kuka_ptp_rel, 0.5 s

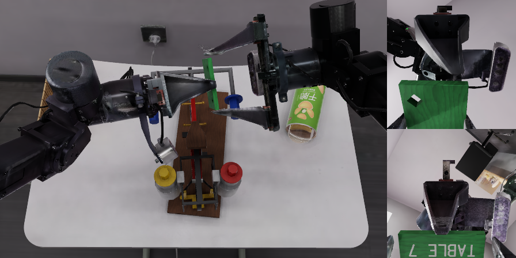R joints 17 97 72 -14 -76 106, 326 -35 334, -10 98 -14, -82 -16 -55, 85. L joints -29 87 49 37 48 127, 315 -16 346, 21 -98 -2, 54 14 -83, 48. Camera 2 0 866, 42 0 -91, 0 -100 0

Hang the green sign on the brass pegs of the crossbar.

R: PTP_REL {A1 0.06, A2 0.31, A3 0.20, A4 0.07, A5 -0.16, A6 0.26}
R: GRIP(81.7)
L: GRIP(2.7)
